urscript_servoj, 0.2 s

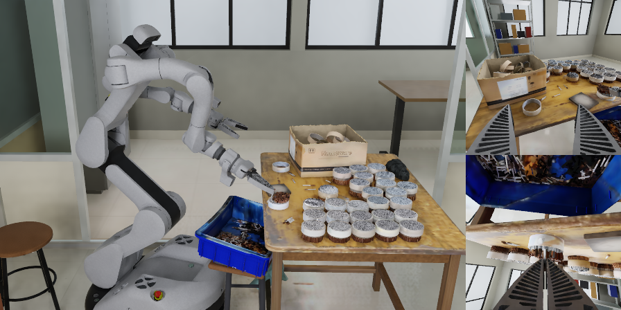R joints 46 17 -163 -112 -37 -74 65, 571 -51 61, 88 -9 -46, 3 99 -12, 3. L joints 128 -4 -9 -164 -5 17 -5, 336 269 183, 93 2 -38, 2 -100 -1, 119. Camera 1021 -1732 843, -32 88 -34, 94 34 0
servoj([0.8078, 0.2959, -2.8436, -1.9559, -0.6497, -1.2868, 1.1263]) # right
rq_move(248) # right
servoj([2.2397, -0.0659, -0.1594, -2.8541, -0.0911, 0.3052, -0.0930]) # left
rq_move(2) # left

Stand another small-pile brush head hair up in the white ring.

servoj([0.7711, 0.2966, -2.8573, -1.9217, -0.6501, -1.2837, 1.1181]) # right
rq_move(251) # right
